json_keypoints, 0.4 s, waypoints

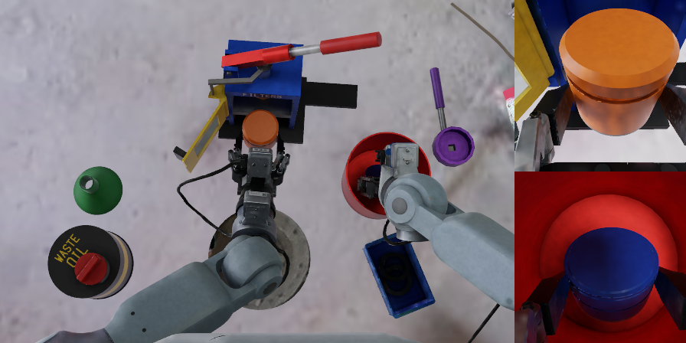R 358 -228 42, 28 -1 -96, -1 -100 1, 67. L 433 19 147, 87 -5 -48, -7 -100 -2, 66. Camera 127 26 1329, 19 0 -98, 0 -100 0
{"right": {"points": [324.4, -226.7, 157.3, 358.7, -184.5, 41.8, 358.0, -271.4, 42.6]}, "left": {"points": [328.4, 24.3, 205.2, 430.5, -24.2, 146.3, 436.2, 61.5, 148.2]}}

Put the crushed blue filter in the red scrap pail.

{"right": {"points": [324.5, -227.8, 156.7, 358.6, -179.3, 41.1, 357.7, -278.7, 41.9]}, "left": {"points": [340.9, 23.0, 205.2, 444.4, -5.5, 146.9, 447.4, 39.3, 147.8]}}
